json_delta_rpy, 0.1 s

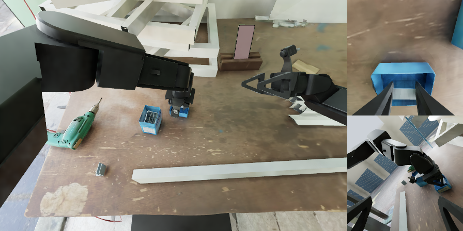R 523 -203 210, 1 100 -1, 70 -1 -71, 99. L 570 8 28, -1 1 -100, 22 98 1, 32. Base. Camera 217 25 560, 51 1 -86, 0 -100 -2

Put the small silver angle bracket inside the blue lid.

{"right": {"grip": 1.00}, "left": {"grip": 0.27}}
